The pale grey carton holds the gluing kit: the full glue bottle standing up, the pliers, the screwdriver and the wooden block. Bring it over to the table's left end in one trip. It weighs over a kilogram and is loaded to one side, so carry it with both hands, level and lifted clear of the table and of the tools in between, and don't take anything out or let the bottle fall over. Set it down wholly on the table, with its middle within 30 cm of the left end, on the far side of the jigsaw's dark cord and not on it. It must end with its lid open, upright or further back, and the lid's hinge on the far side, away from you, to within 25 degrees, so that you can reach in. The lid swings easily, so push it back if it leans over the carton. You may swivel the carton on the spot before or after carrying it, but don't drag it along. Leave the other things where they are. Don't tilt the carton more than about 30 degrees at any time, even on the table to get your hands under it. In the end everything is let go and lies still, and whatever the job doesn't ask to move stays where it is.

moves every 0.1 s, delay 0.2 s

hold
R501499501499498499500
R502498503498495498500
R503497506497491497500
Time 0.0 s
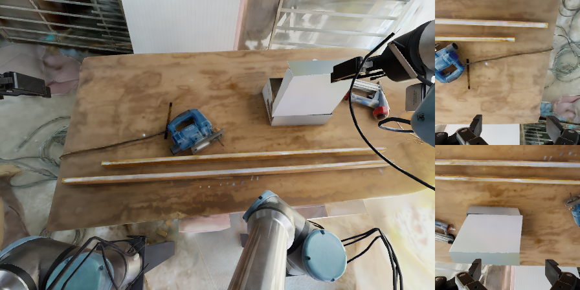C566 R578584329499587549401504490087 L402588313494588548400499490088

R504495508496488495500
R505495511496484494500
R506494514495480492500
R507494517494476491500
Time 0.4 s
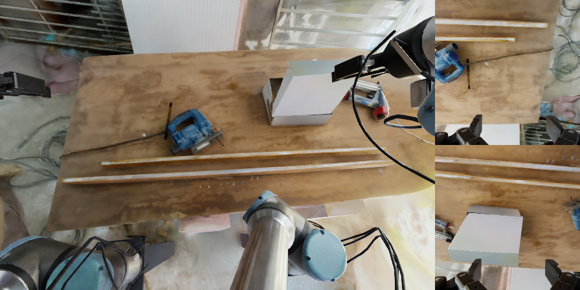C566 R578584330498588547401506484087 L402588313494588548400499490088

R508494519493473490500
R509494522492469489500
R509494525491466489500
R510496529490463489500
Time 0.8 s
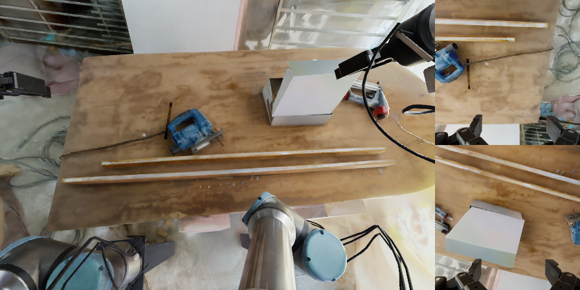C566 R580582334496590543407512466087 L402588313494588548400499490088

R510497532490460489500
R510499535490457489500
R509502537490455489500
R508504540490452489500
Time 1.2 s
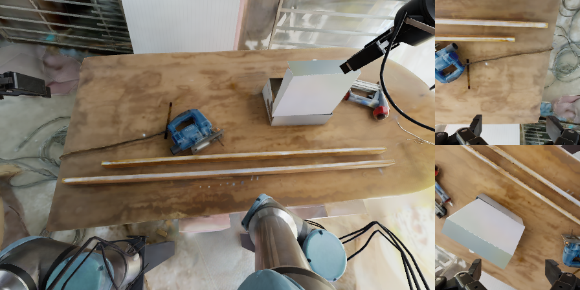C566 R582581341493594533422516439087 L402588313494588548400499490088

R507507542490450490500
R506510544489448491500
R505514546489447492500
R503517548489446493500
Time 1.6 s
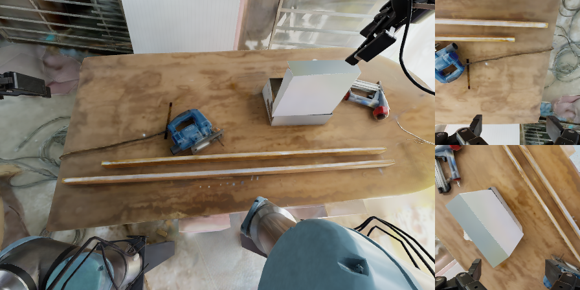C566 R584582350491597522453515413087 L402588313494588548400499490088

R501521549489445495500
R499524549489444496500
R497527549489444497500
R495530549489444499500
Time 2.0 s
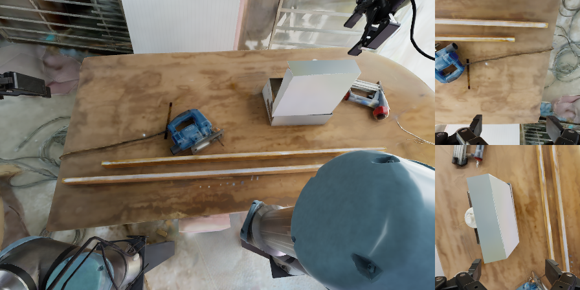C566 R585586361490599508497508400087 L402588313494588548400499490088

R494532548489445500500
R492535547489445501500
R490537545489446502500
R488538543490448503500
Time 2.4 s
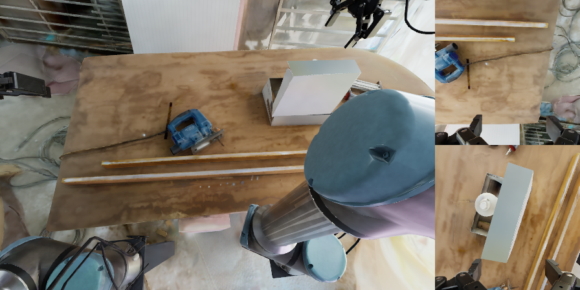C566 R584593373491599494542499409087 L402588313494588548400499490088

R486539541490450505500
R485540538490452505500
R485540535490454506500
R484539532490456506500
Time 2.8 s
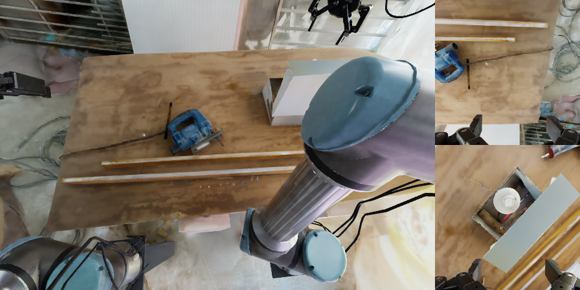C566 R582602383494598482577493436087 L402588313494588548400499490088

R484538529490459506500
R485536526491463506500
R485533523491466506500
R487530520492470506500
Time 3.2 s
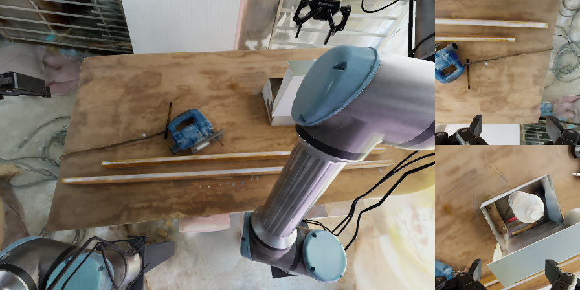C566 R578611391498596472595494469087 L402588313494588548400499490088

R488527517493474505500
R490523514494479505500
R491518511495483504500
R494513507497488503500
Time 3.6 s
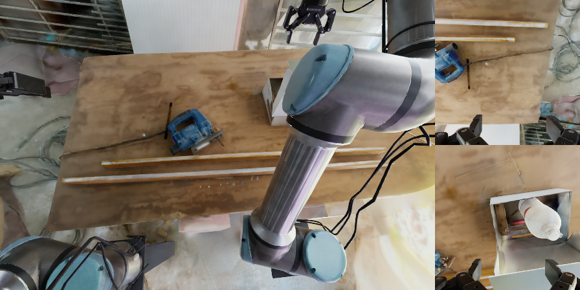C566 R575619396501594466600497495087 L402588313494588548400499490088

R496508505498492502500
R497505503499496501500
R499503502
hold
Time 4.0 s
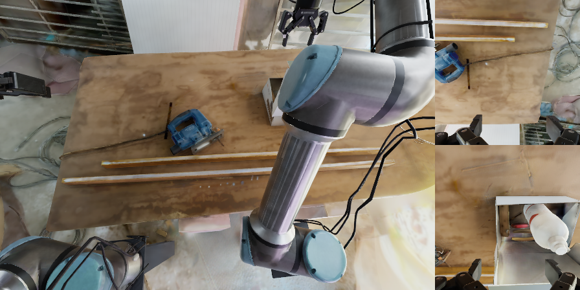C566 R573622398503593463600500506087 L402588313494588548400499490088

hold
hold
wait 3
R500504496500500500460
R501508492500500500460
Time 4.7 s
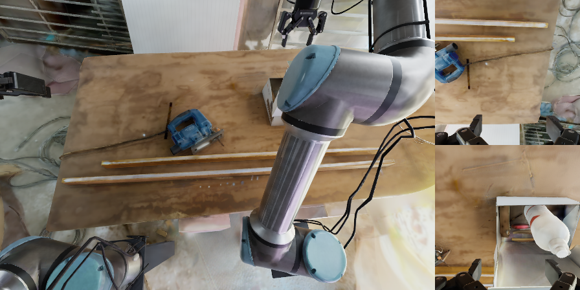C566 R573623399503593462600500508087 L402588313494588548400499490088

R502513488500500500460
R503514485
R504516484500501500464
R504513486500501500480
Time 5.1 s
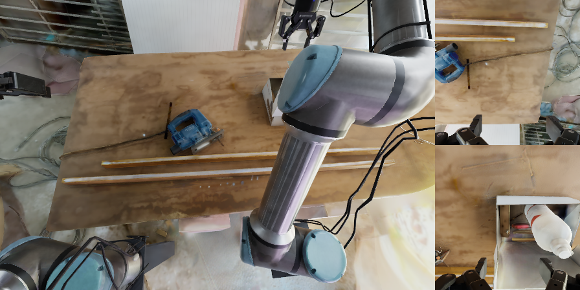C566 R573625397503593462600500508068 L402588313494588548400499490088

R504510484500501500492
R504506481500501500492
R504503479
R504501477
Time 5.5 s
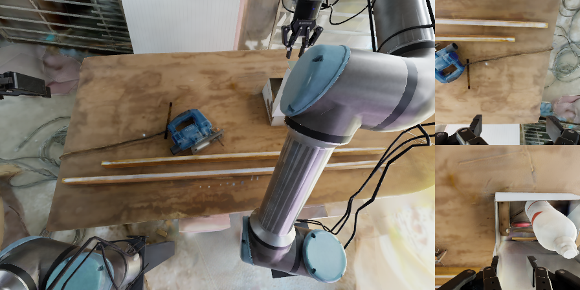C566 R573628394503592462600500507041 L402588313494588548400499490088

R504500476
R503500480
R503498480
R503496480
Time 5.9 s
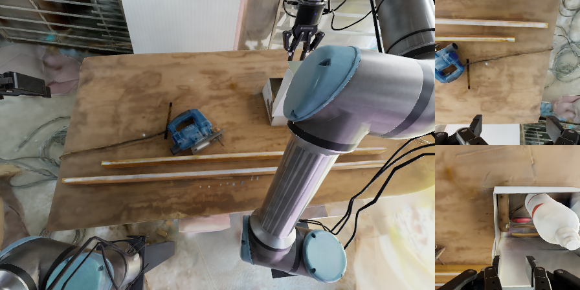C566 R574629389502592462600500507039 L402588313494588548400499490088

R503494478
R503493477
R503493476
R502494480
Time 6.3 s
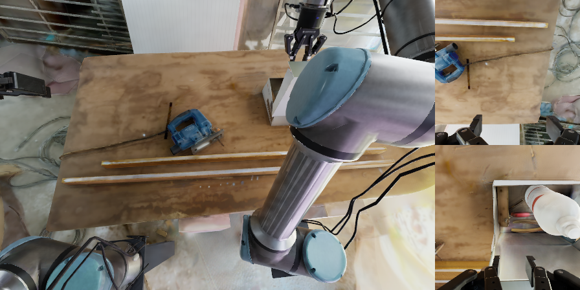C566 R575628384502592462600500507039 L402588313494588548400499490088

R502494480
R502494479
R502494479
R502494479
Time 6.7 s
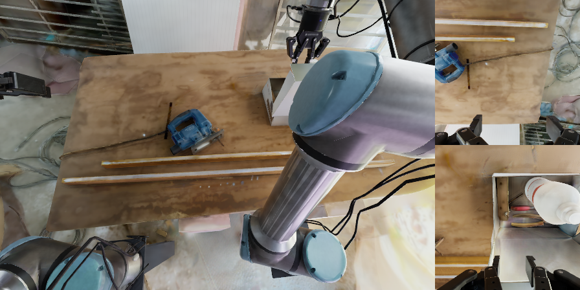C566 R575627379502592462600500507039 L402588313494588548400499490088

R502494480
R502494481
R502495484
R502496485
